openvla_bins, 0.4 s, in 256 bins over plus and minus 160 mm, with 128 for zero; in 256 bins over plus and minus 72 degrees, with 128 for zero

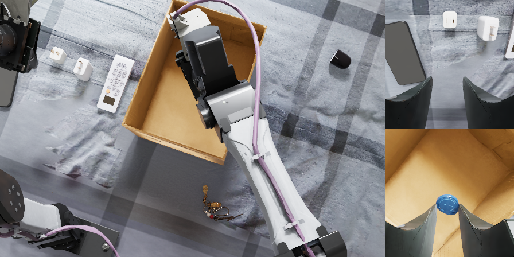R 23 -108 846, -18 -44 88, 91 -40 -2, 28. L -339 -141 850, 14 -17 98, 94 33 -8, 40. Camera 965, 0 -18 -98

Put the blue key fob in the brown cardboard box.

132 104 193 132 127 160 0 128 128 128 128 128 128 118
